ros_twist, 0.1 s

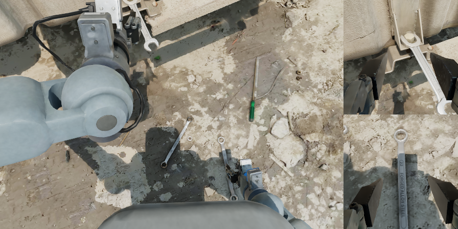R 289 -245 113, 60 8 -79, 12 -99 -1, 55. L 520 110 725, 90 1 -43, 1 -100 0, 50. Camera 101 13 1185, 36 -1 -93, -4 -100 0

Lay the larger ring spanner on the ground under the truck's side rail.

right_twist: {linear: {x: -0.017, y: 0.021, z: -0.039}, angular: {x: 0.03, y: 0.05, z: -0.02}}
right_gripper: {position: 0.053}
left_twist: {linear: {x: 0.000, y: 0.000, z: 0.000}, angular: {x: 0.00, y: 0.00, z: 0.00}}
left_gripper: {position: 0.050}
